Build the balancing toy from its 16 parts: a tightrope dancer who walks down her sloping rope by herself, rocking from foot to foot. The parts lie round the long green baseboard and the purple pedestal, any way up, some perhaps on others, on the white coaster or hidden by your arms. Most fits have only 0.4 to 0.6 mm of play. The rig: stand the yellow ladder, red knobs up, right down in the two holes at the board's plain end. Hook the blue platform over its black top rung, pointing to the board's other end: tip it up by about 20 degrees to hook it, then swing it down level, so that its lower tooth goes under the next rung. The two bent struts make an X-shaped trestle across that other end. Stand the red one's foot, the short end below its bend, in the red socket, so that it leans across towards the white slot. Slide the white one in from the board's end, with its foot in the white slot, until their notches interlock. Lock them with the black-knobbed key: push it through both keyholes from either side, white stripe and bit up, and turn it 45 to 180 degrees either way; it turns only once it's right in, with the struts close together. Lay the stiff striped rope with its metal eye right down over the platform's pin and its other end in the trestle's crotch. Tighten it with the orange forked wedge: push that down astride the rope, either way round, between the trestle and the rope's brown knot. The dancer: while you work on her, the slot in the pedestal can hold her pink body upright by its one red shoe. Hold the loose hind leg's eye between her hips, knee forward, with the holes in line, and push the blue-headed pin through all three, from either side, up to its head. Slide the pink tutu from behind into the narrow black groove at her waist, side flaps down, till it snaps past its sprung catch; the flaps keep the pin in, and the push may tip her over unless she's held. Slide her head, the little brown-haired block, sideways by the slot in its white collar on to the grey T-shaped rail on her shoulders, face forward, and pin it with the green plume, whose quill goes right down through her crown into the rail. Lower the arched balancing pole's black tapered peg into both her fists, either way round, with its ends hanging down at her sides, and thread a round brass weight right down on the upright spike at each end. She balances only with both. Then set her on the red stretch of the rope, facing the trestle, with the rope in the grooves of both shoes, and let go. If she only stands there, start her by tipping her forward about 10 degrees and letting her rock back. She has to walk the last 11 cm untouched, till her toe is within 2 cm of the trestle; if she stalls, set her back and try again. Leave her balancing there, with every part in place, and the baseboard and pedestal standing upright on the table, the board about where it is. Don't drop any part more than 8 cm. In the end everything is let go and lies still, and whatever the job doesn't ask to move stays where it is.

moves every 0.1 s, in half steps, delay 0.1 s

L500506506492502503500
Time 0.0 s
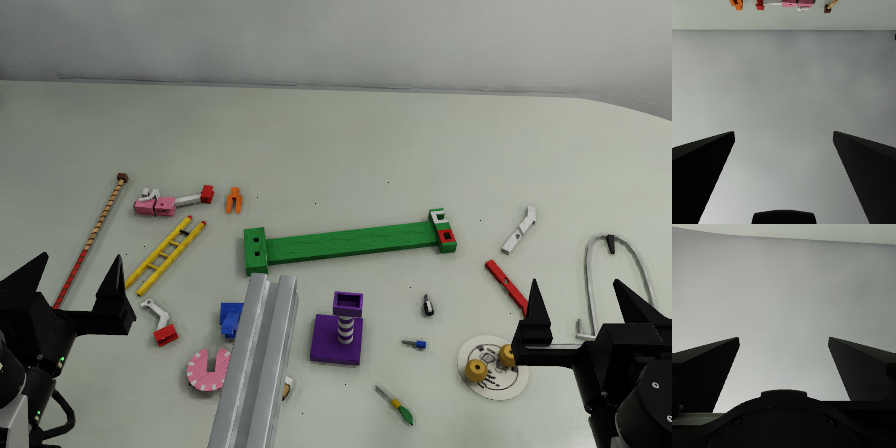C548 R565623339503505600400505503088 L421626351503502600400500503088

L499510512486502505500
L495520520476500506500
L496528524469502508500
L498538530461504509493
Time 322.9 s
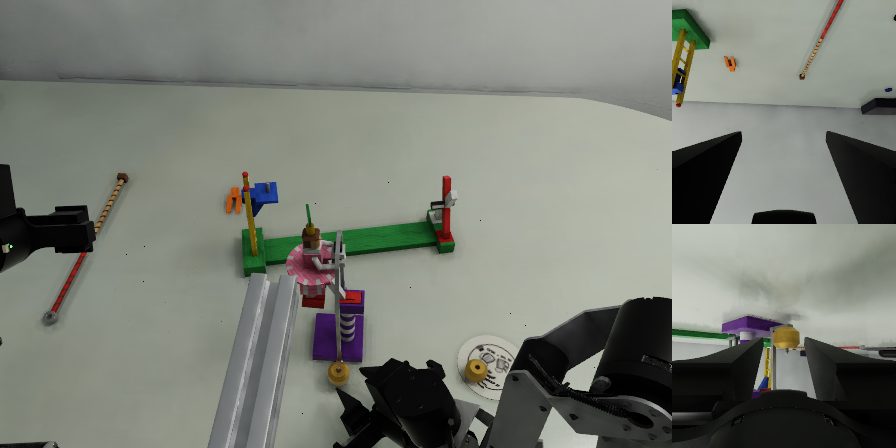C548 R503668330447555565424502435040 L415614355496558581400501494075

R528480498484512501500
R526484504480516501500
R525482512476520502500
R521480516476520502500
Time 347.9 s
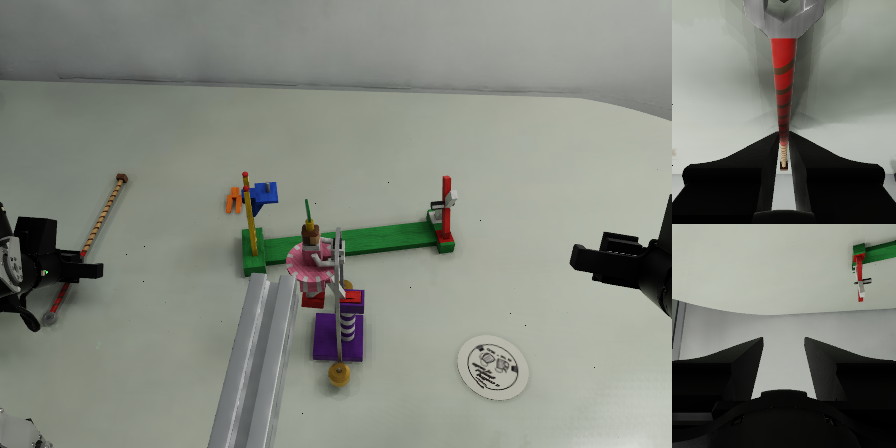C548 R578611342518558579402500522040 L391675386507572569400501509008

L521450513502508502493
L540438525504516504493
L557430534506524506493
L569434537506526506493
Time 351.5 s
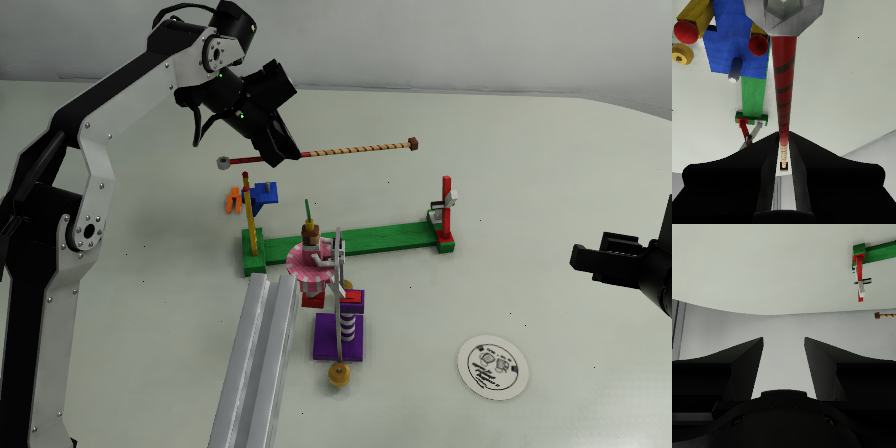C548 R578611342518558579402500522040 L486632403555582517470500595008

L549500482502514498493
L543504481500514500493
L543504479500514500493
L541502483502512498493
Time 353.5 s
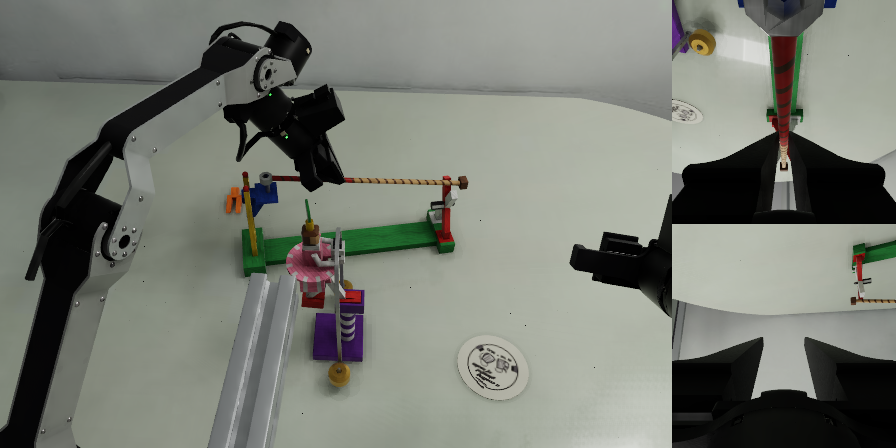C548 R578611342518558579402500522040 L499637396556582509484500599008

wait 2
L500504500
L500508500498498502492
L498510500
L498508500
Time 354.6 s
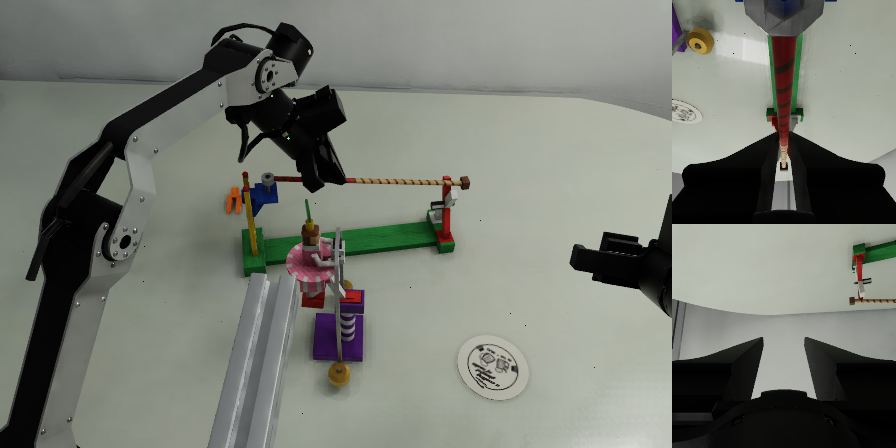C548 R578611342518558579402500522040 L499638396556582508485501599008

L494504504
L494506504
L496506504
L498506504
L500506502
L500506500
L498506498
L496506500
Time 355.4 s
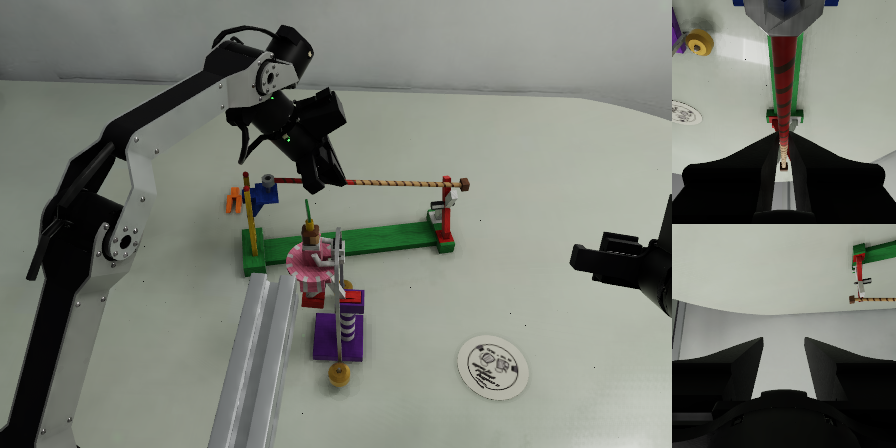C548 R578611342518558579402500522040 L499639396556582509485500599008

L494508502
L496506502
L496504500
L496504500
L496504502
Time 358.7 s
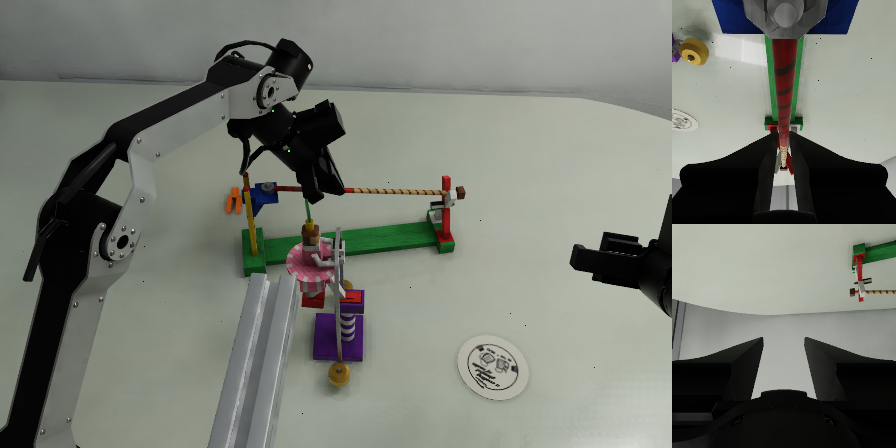C548 R578611342518558579402500522040 L499644396556582508484501599017

L502488502
L502484504
L502484504
L500486502
L500486502
L502486502
L500490502
L500492502
L500494502
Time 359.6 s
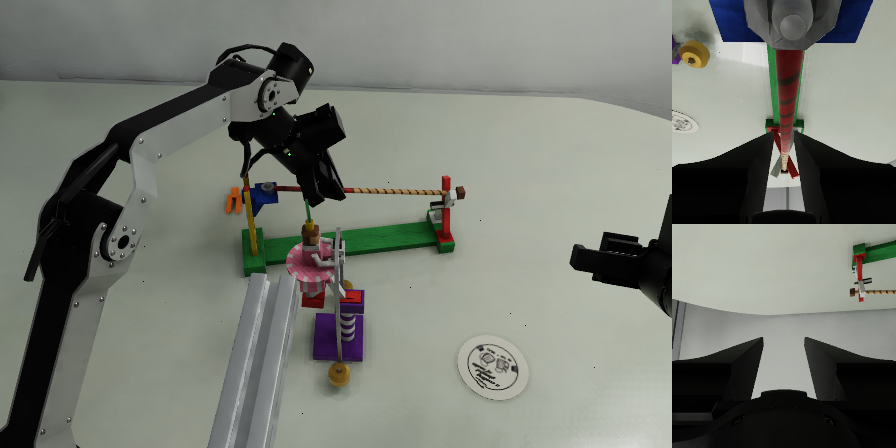C548 R578611342518558579402500522040 L499644396556582509484500599018

hold
hold
hold
L496488500
L492476501
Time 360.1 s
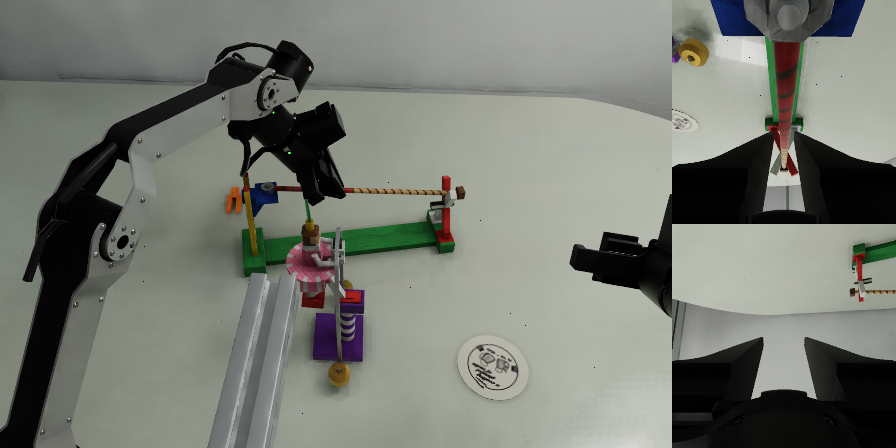C548 R578611342518558579402500522040 L499643396556582509484500599018

L484464507498494502500
L479460514496490502500
L470458526496480504500
L464460533494474506500
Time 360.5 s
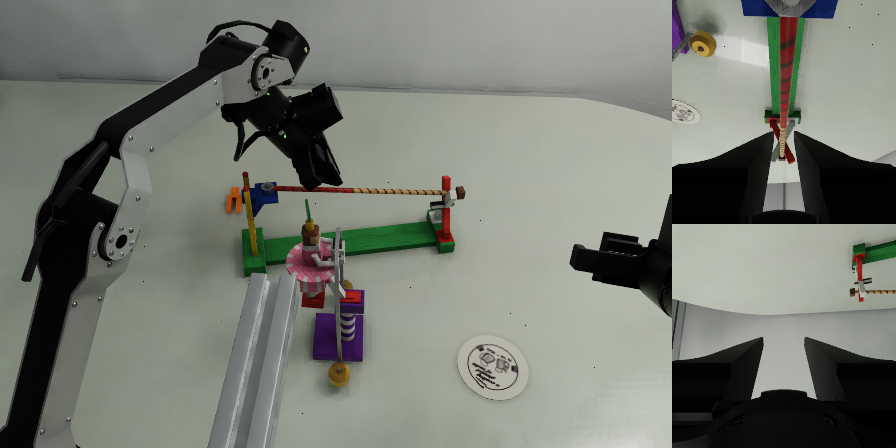C548 R578611342518558579402500522040 L496634397554583511478501597018

L460472535493468509507
L457480539491464509507
L453496538491464509506
L451508540491462509500
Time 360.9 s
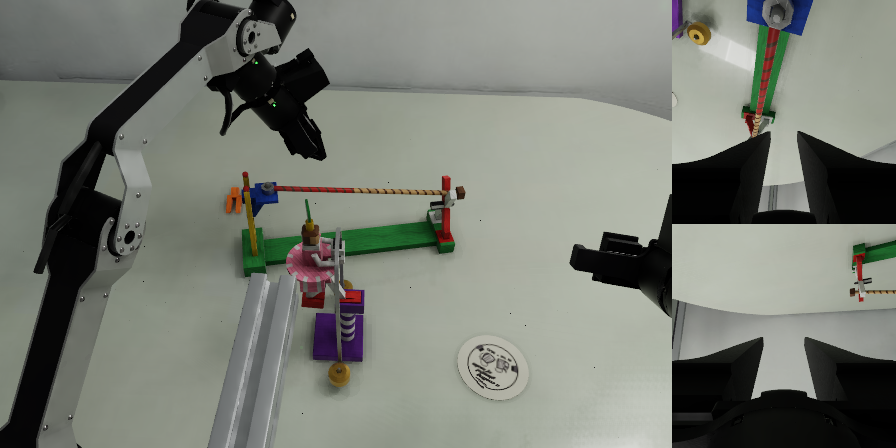C548 R578611342518558579402500522040 L489628403546587519456504590025

L450524536490462507500
L452532536492462507500
L448538534492462507500
L448538532492462507500
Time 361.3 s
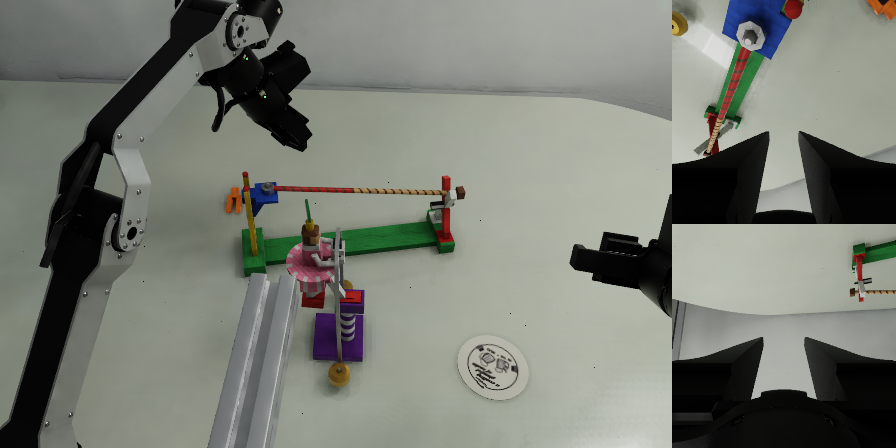C548 R578611342518558579402500522040 L481632409536590525433506574026

L446540528492460507505
L446540528494460506505
L444542524494462506505
L444538524496462504500
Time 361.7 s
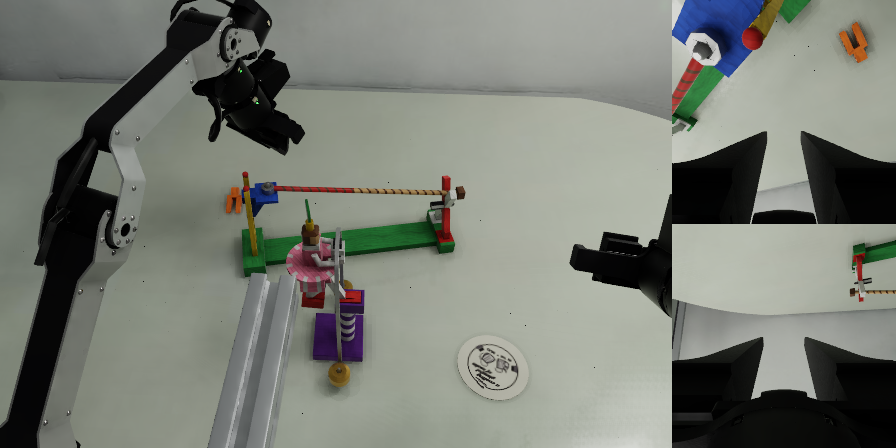C548 R578611342518558579402500522040 L472639415524592530415505553031

L444546524496460504500
L444556524498460504500
L463542513498478504500
L466548506496482504506
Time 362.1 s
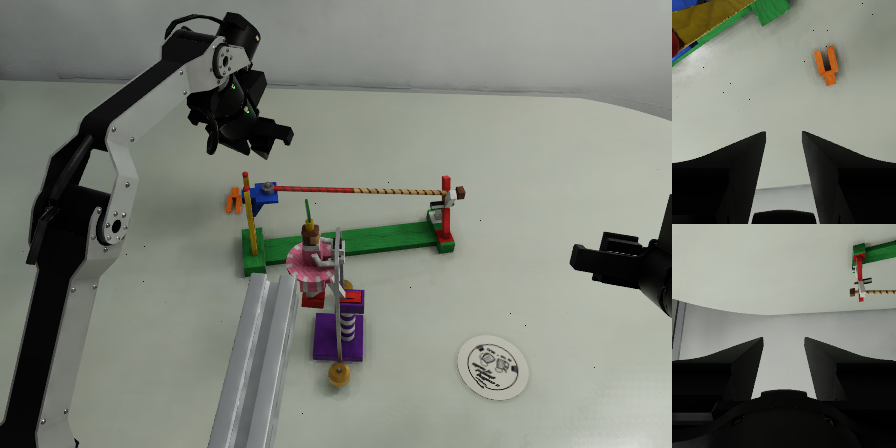C548 R578611342518558579402500522040 L463647419514593534405503532032

L463556513498474502506
L461566511496474502500
L460564505496478502500
L466560502496480502500
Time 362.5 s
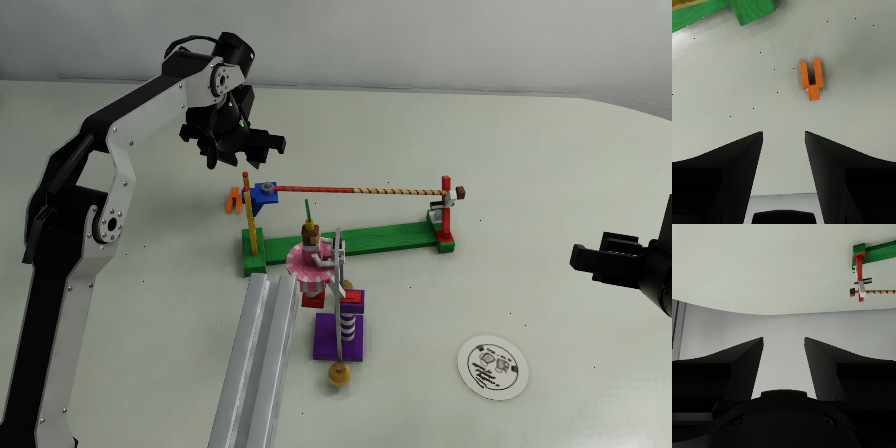C548 R578611342518558579402500522040 L458655422508593537401502517037

L470554500496482502500
L476544502498486502500
L482534499498490502500
L484530497498492502500
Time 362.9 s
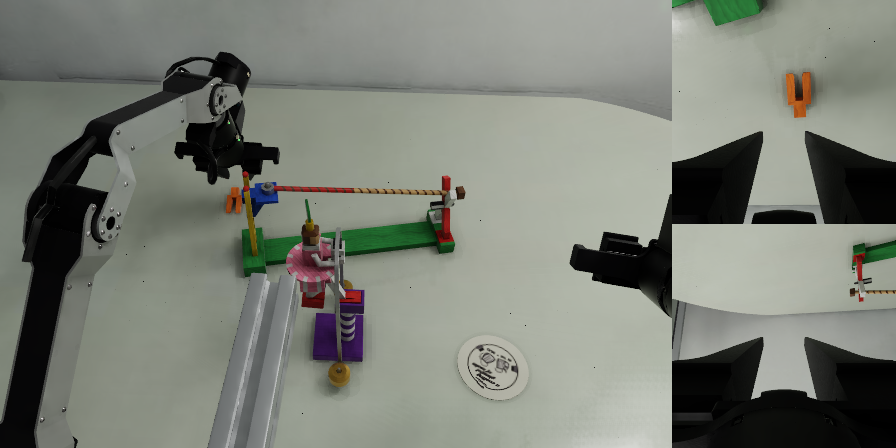C548 R578611342518558579402500522040 L454662422503593537400501507037

L484526497498492500500
L484526497498492500500
L484524499498492500500
L486522499498494502500
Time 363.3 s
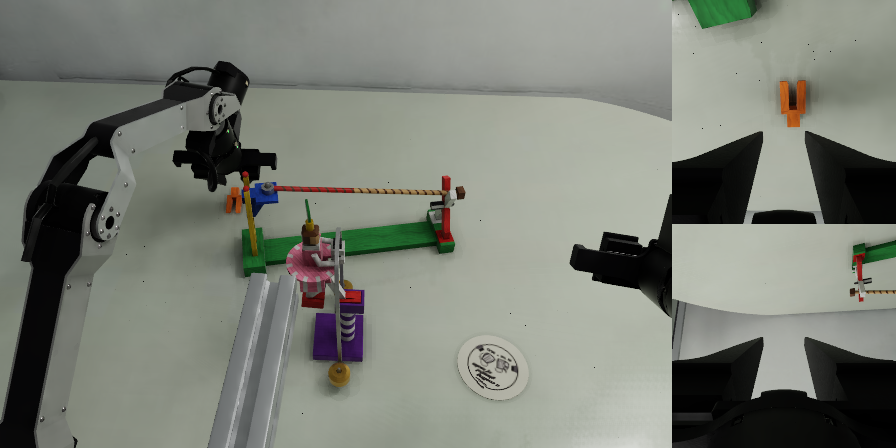C548 R578611342518558579402500522040 L453665422502593538400501503037

L486524499498494502500
L488522497498494500500
L490518497
L492514497
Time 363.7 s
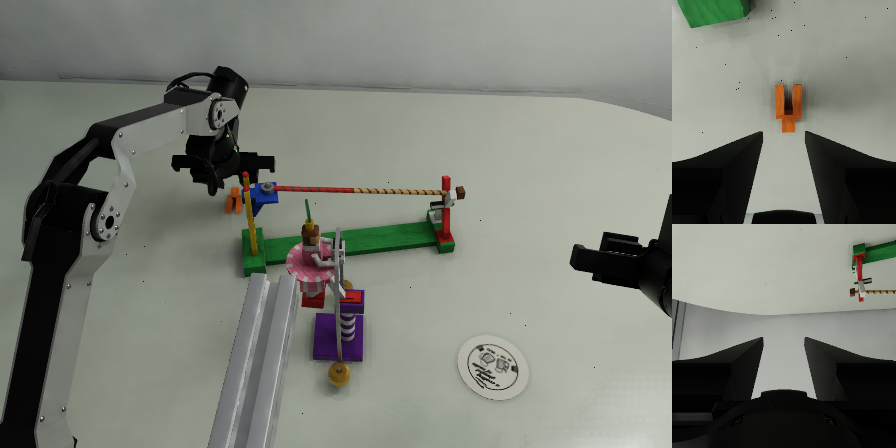C548 R578611342518558579402500522040 L452667422500593538400500501037

L492510499
L494510498
L494508498
L494508498
L496506500
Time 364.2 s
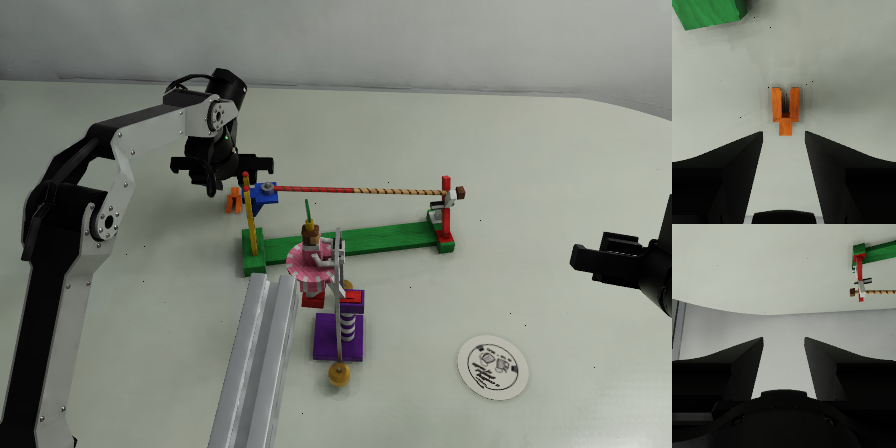C548 R578611342518558579402500522040 L451667422500593537400500500037

L498504500
hold
hold
hold
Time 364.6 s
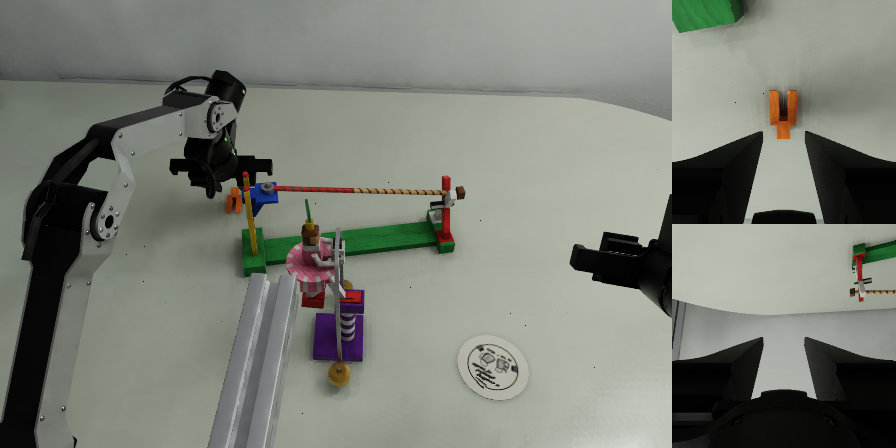C548 R578611342518558579402500522040 L451668422500593537400500500037

L504508500
L504518500
L504518498
L504520494
L504518496
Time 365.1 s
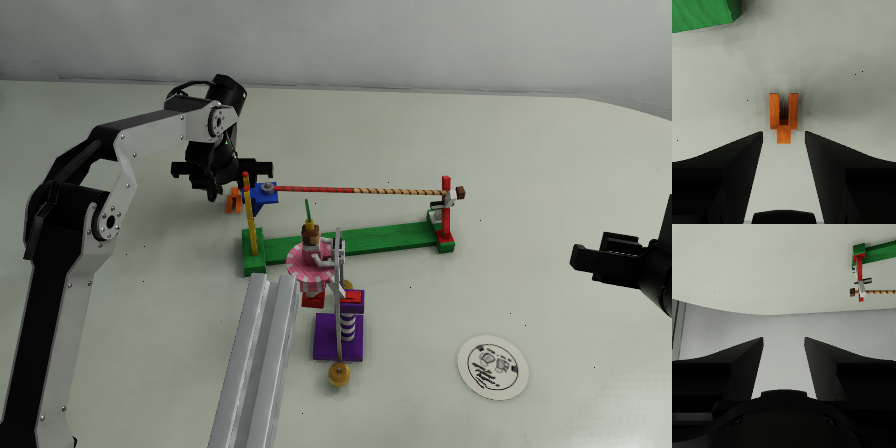C548 R578611342518558579402500522040 L451670422500593537400500500037

L504518498
L502518498
L502518498
L502520496
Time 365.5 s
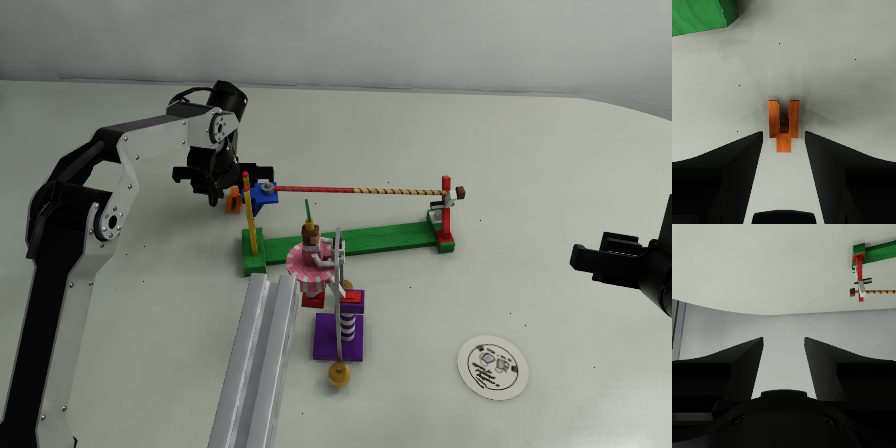C548 R578611342518558579402500522040 L451673422500593538400500500037

L504516496
L504510496498502502462
L504504498498502500462
L504500498498502500475
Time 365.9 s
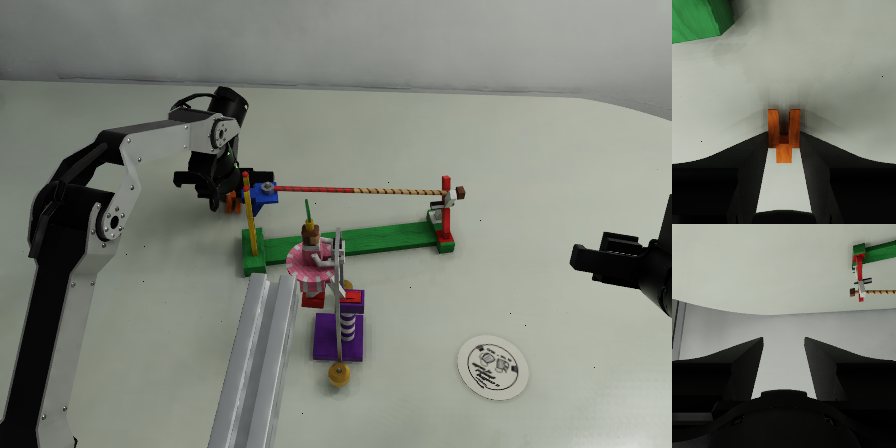C548 R578611342518558579402500522040 L451675422500593537400500499025

L504500500500502500475
L504500498500502500475
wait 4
R480496507498494506500 L502488500
R463494517497488510500 L502474500
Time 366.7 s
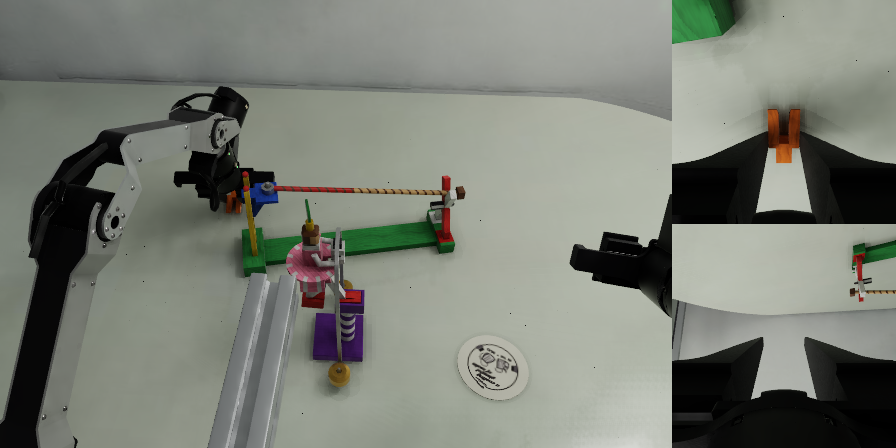C548 R578611342517558579402499522040 L451675422500593537400500500025

R442486526493480517500 L506456500500504500490
R430482531491476519500 L510440503504506500490
R450486526495482512500 L509446507506504498490
R448488524493482513500 L514440503508508497490
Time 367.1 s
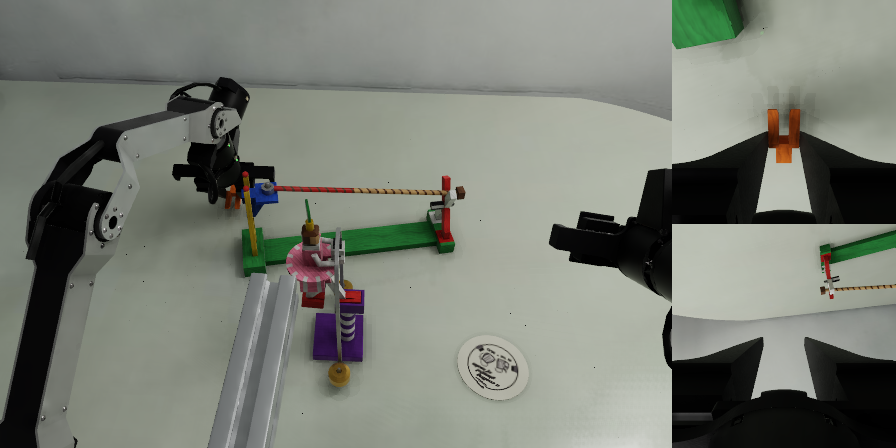C548 R567608347502562579401490510040 L452669421500593536400499502025

R438486527491480517500 L520432499506512498490
R438484529493478517500 L522430496506512498490
R440486526493480517494 L528422498508516495490
R440488526491480517494 L532418494508518495490
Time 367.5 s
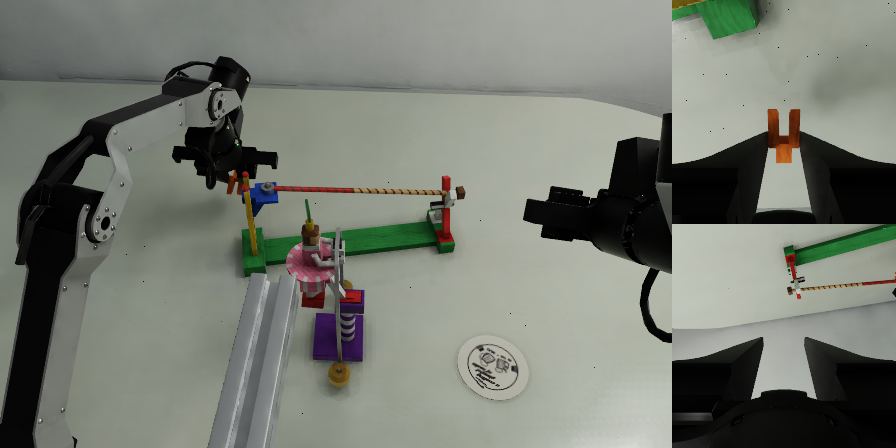C548 R557605352485564575402478499038 L455659419504593537401500511025

R436484527491478517500 L534414494510518495490
R459492519493486511500 L524438498510512495490
R459492519495486510500 L524438496508514495490
R445488522493484515500 L527432490508518497490
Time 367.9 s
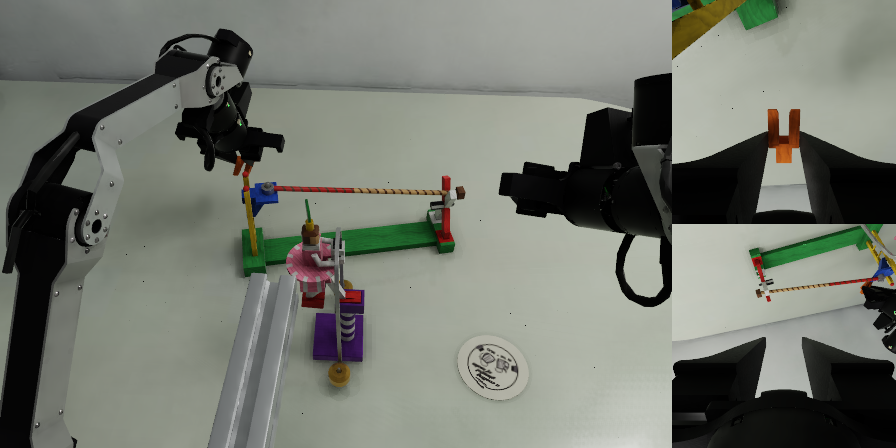C548 R548603356471565570405469489035 L460647418510591540402501522025

R438484527491480517500 L533424488510520497490
R432484529491478517495 L539416483512524495490
R430484531489478519495 L539418479514526495490
R436488527491480517500 L533430482512520495490
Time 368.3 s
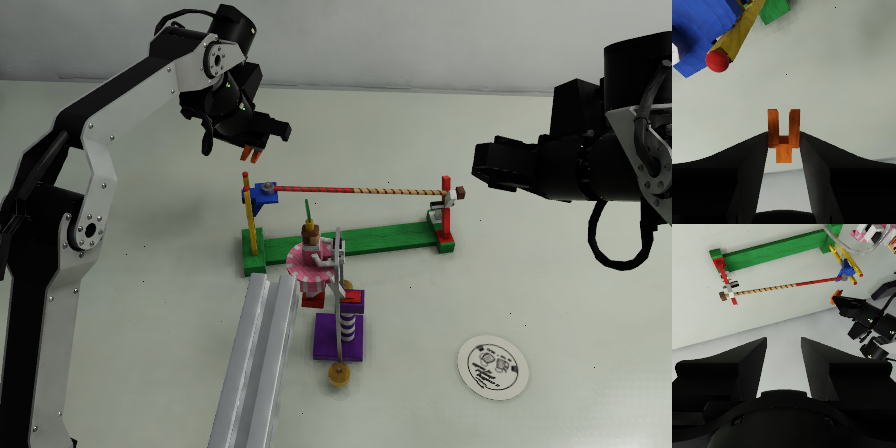C548 R535599361454563562412457478031 L466635415517589543407500537026

R438488529491480515500 L532436478512520495490
R432486531491478517500 L534442473512524497490
R438486529491480517500 L530448474512522497490
R438494529491480515500 L532446472514524497490
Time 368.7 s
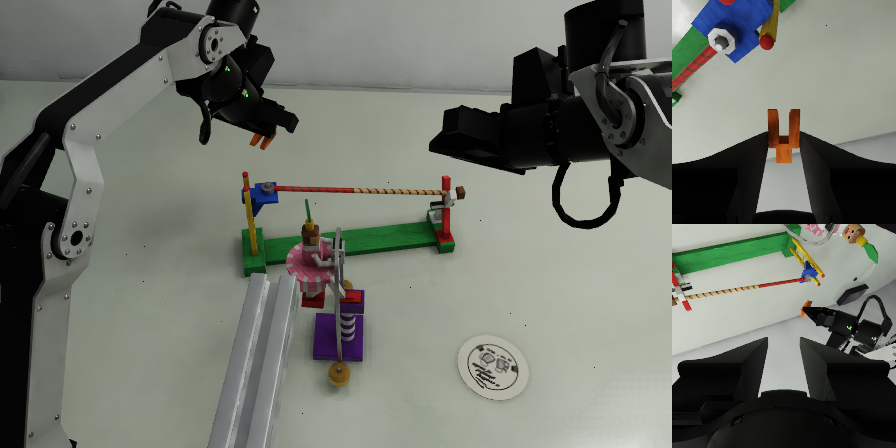C548 R524595366439560552421446469031 L472626410525586545414499550026

R432496531493480515500 L536444467514528495490
R446500526493486513500 L530452474512520495490
R450508524495490508500 L530448472514522495490
R446510526497490508500 L538444465516530497490
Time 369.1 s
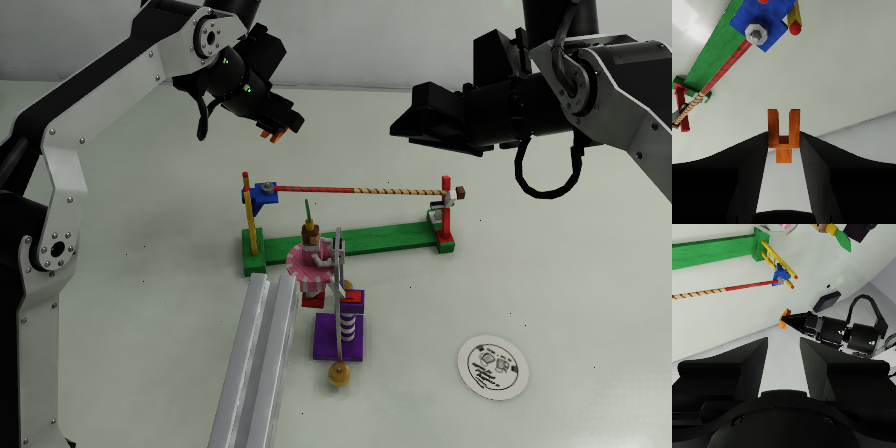C548 R514595371430556544429439465031 L477619405534582546423496564026

R457508517498490506500 L528454474512520497490
R469516512498494502500 L530450472512520495490
R473518512498498500495 L534446465514528497490
R478512508 L526456472510520497490
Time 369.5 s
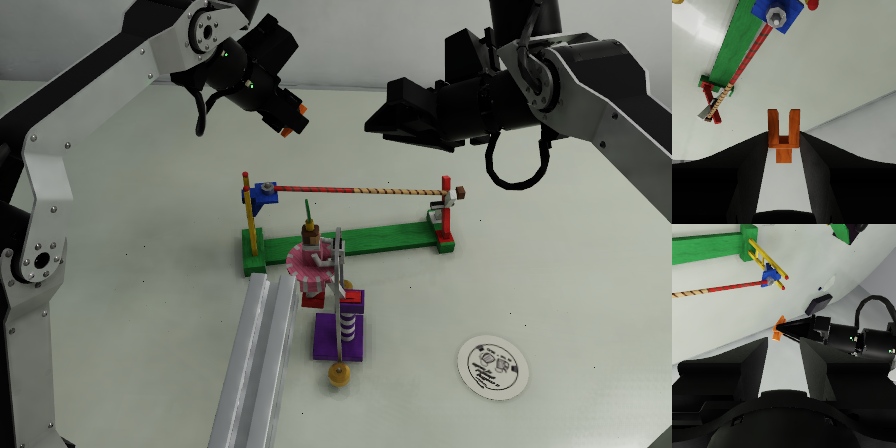C548 R507597374426554540433437462029 L483611400542578545435491576026

R488508503 L528454470512520495490
R496502502 L535452463516528495490
L539458453520532495490
L536464449520532495490
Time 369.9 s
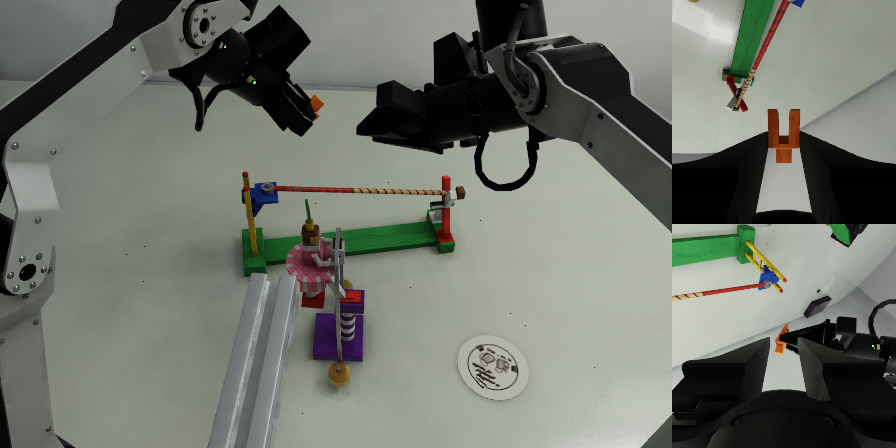C548 R506598374426555539433436462027 L489604394552573544449485585026

L530480444518532497490
L526490448518528497490
L517494459514520497490
L513496465510516495490
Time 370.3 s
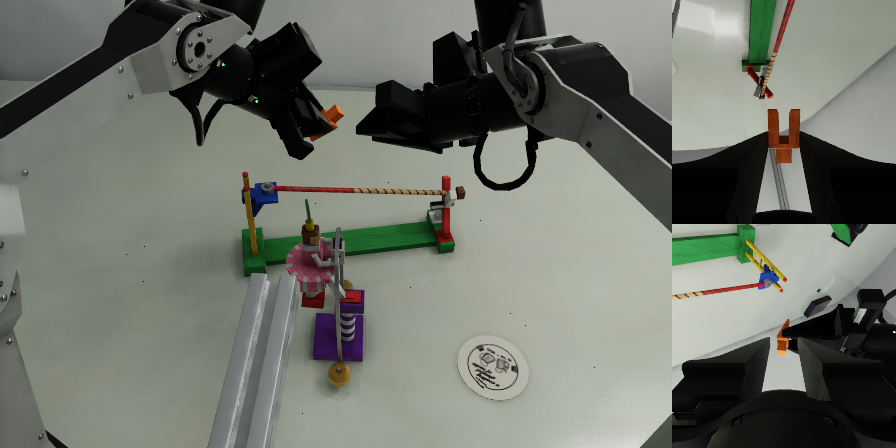C548 R506598374426555540432437462027 L494604385560568541466476591026

L512494471510514495490
L508496475510512497490
L508494477508510497490
L505492486506506498490
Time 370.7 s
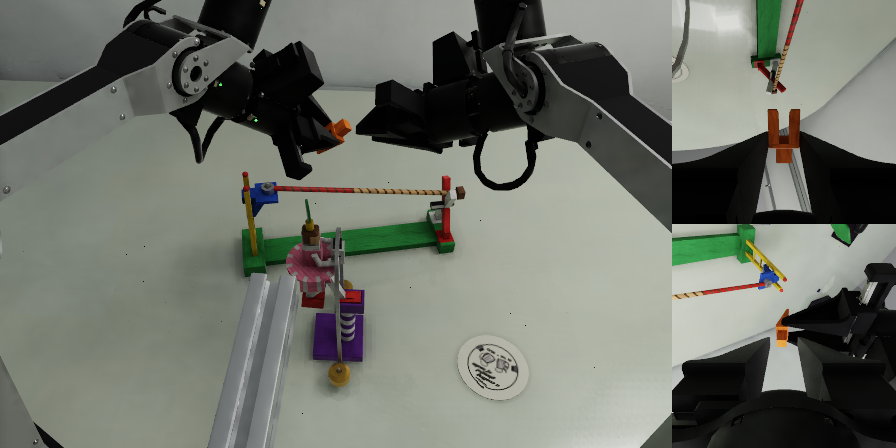C548 R506598374426555540432437462027 L496604381564566540472472592026

L505492488506506498490
L505494486506508498490
L507496483506510498490
L507496485506508498490
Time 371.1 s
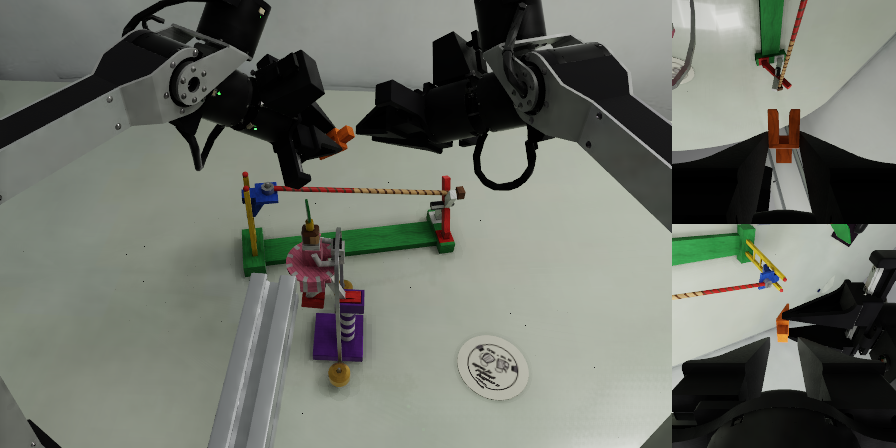C548 R506598375426555540432437462027 L497605378566564538477469592026

L503494492506504498490
L502492494
L500492498
L500492500
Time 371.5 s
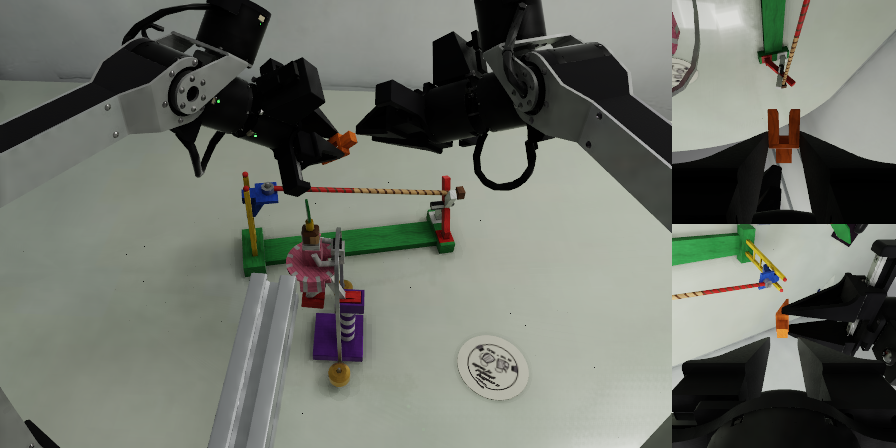C548 R506598375426555540432437462027 L498605377567563538478468592026

L500492500
L500492500
L500494500
L500496500
hold
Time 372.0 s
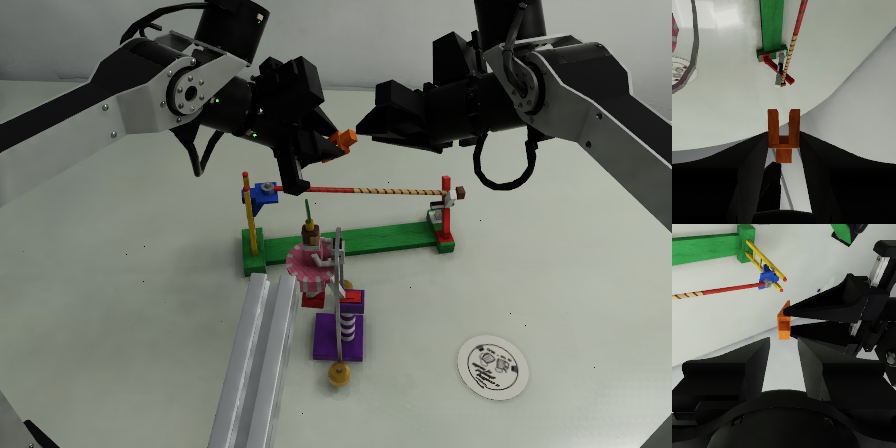C548 R506598375426555540432437462027 L498604377568563539478467592026

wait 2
R492504503
R486508505502500500500
R482512505
R484514503
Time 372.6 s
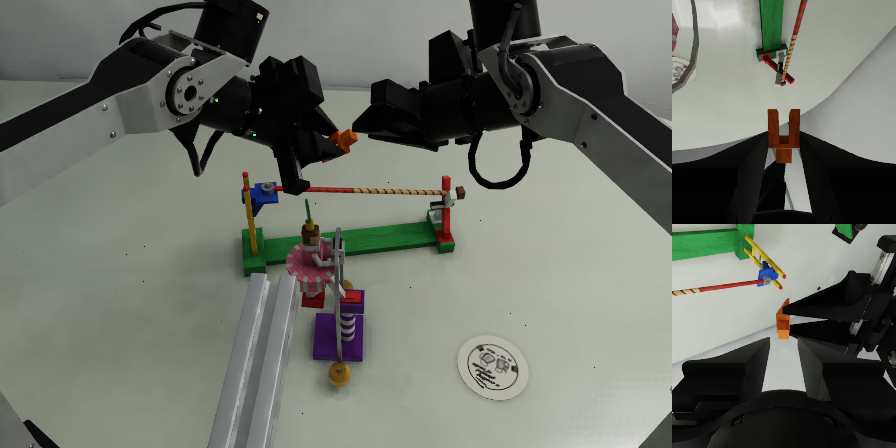C548 R504598376426554541433437461027 L498604377568563538478467592026

R486518503
R488516503
R490516503
R488516503
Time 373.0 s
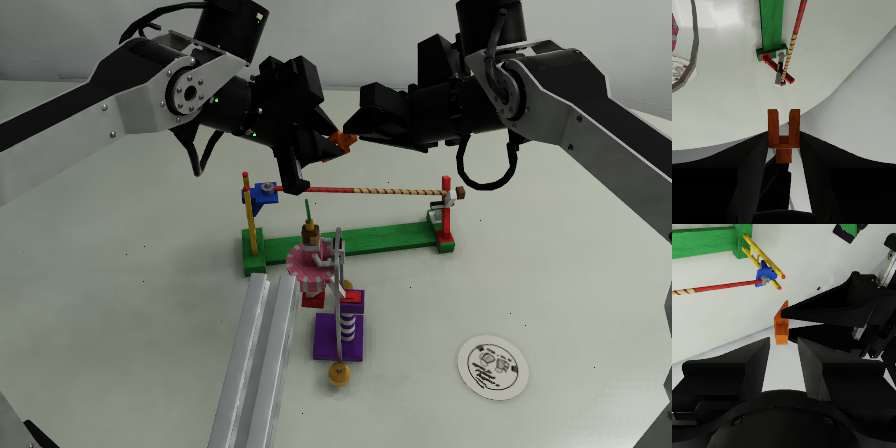C548 R502599377426554541433437461027 L498604377568563538478467592026

R492514503
R496510498498498500474
R500508498500498500474
R500504498500498500487
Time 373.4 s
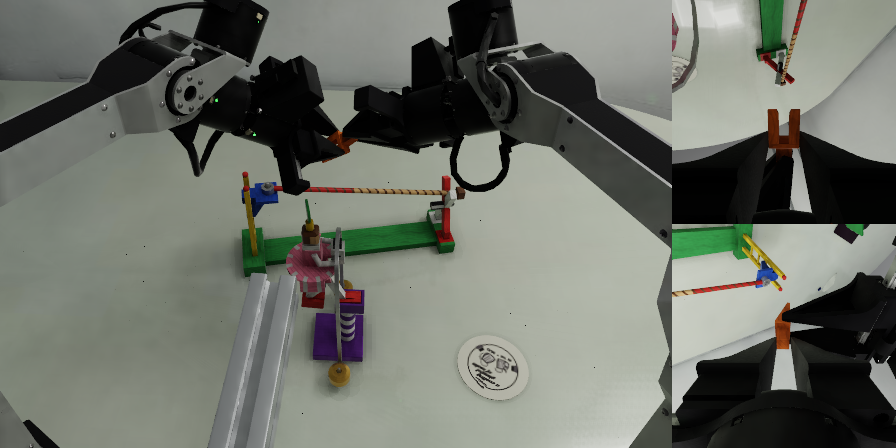C548 R501601377427554541432437462011 L498604377568563538478467592026

R500504498498498500490
R500504498498498500490
R500504498500498500490
R498504498
hold
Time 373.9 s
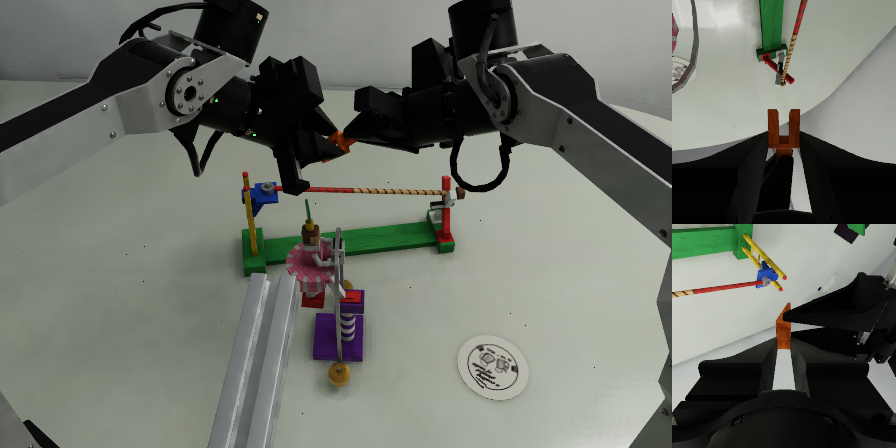C548 R501601377426554541432437461011 L498604377568563538478467592026

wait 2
L500500500498500500514
L500500500498500500511
L502498502500500500508
hold
R502496500
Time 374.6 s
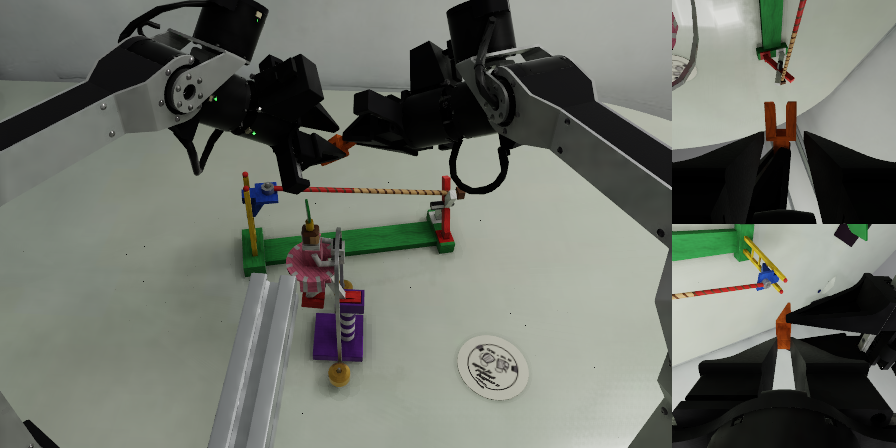C548 R501602377426554540433437461011 L498603377568562538478467592035

R502496500
R502496500
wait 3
R517508513498504494490 L488492495
R534518522497506486490 L477482490
R551528534496508478490 L465468485
R559536542494510472490 L457454481
R543526533495508480490 L467460488
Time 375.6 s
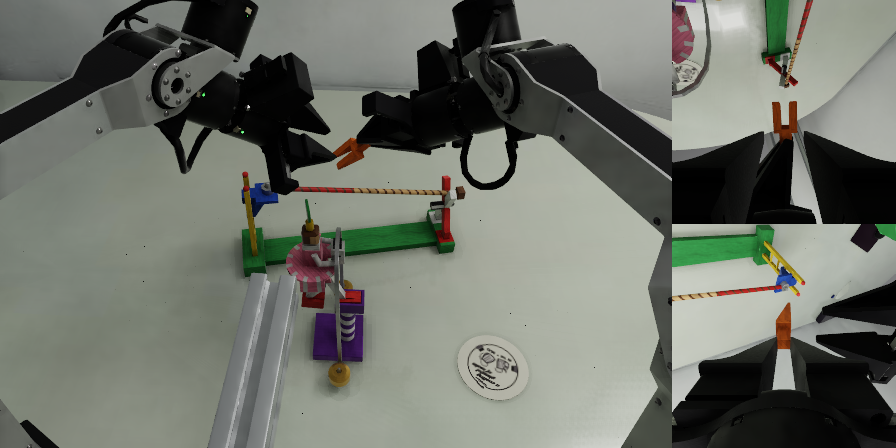C548 R508606381435565540424446465011 L493601374567564537479469593035

R543526533495506482490 L465468489504494496500
R553532534494506476490 L459474485500492496500
R557534536494508476490 L455478481500492496500
R557536538494508476490 L453482485502486494500
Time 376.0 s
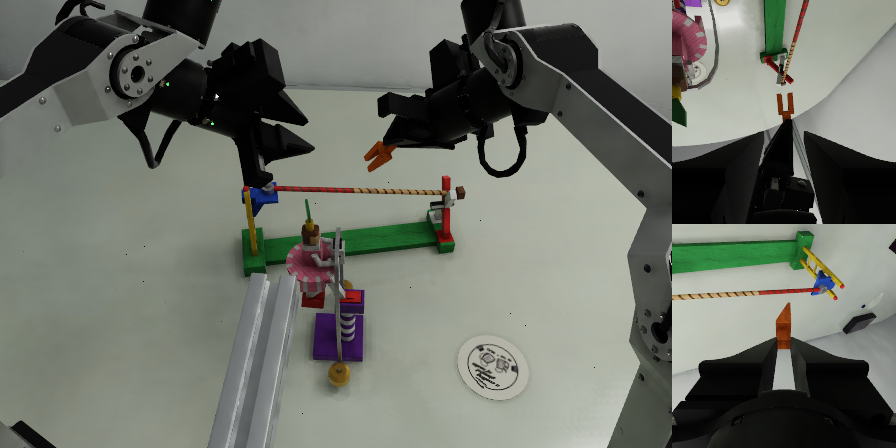C548 R517612386447574540416456470011 L487596371567563539476468592035

R561538538494508474490 L447490486500480494500
R555534536494508476490 L451492488500480496500
R557534536492508475490 L447496490502476494500
R559536538492508473490 L443504490501472492500
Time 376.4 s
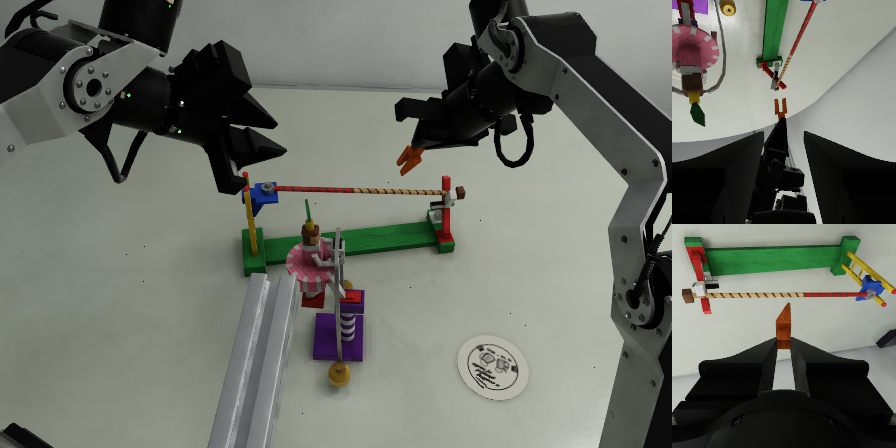C548 R527618392462584539408470475011 L479596369564561546463471588035

R555534536494508476490 L445508490502474494500
R555538534494508476490 L445508488502474494500
R559542536492506475490 L441508488501470492500
R550536530494506478490 L447508490501474492500
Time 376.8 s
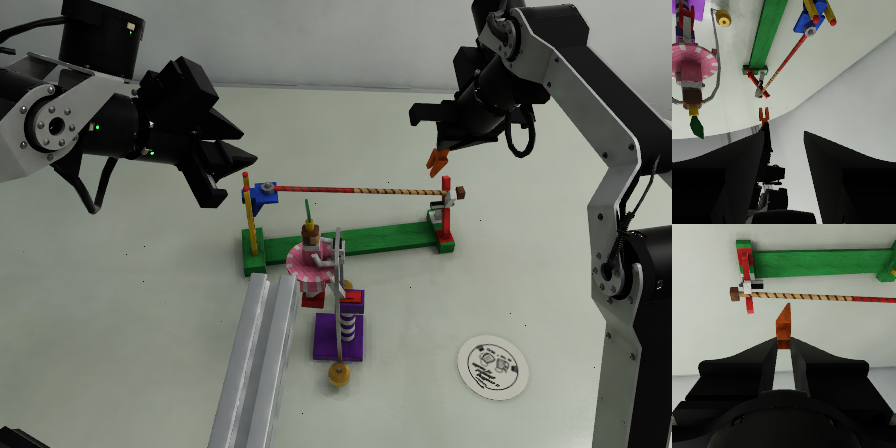C548 R538624399479591537403486481011 L469599367557560557446475581035

R546540529495506480490 L441508486501472492500
R546546525492504478490 L429512487499464490500
R536546521495504484490 L421516484499460490500
R523546514497502490490 L421514484501460490500
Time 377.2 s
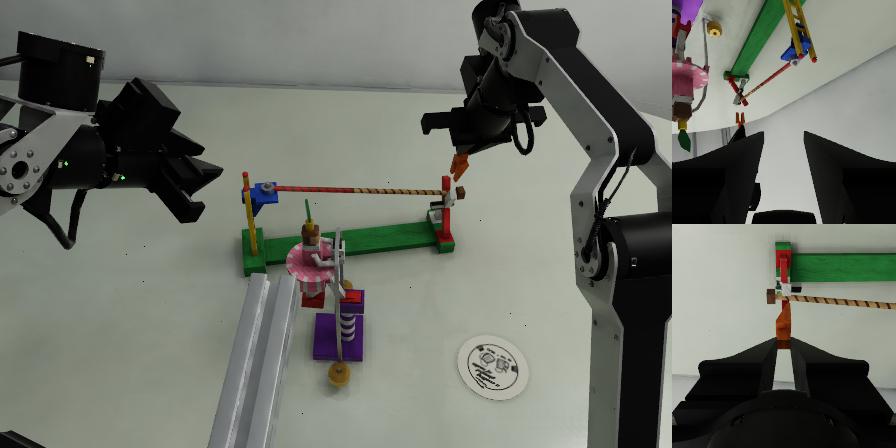C548 R545632403492594534401497485011 L458602365547558566429480567035

R511534507 L420514482501460490500
R504526500 L421514484501460490500
R502514500 L421516484501460490500
R502506500 L420516482501460490500
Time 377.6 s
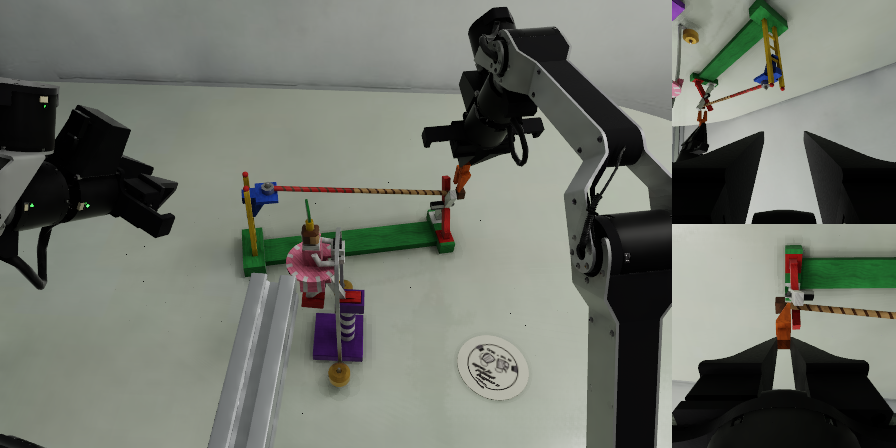C548 R546637404494594533401499485011 L444606361532557576413487547035

L418516482499460490500
L418516482499458490500
L420518482499460492500
L429518483499464492500
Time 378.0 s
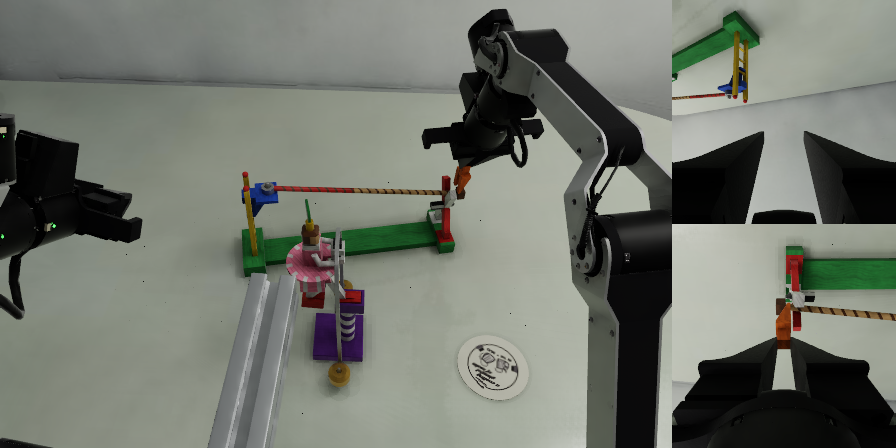C548 R547637404494594534401499485011 L431610359516557581403494524035

L445512488500472494500
L453510489500476496500
L459510491500480496500
L465510491500482496500
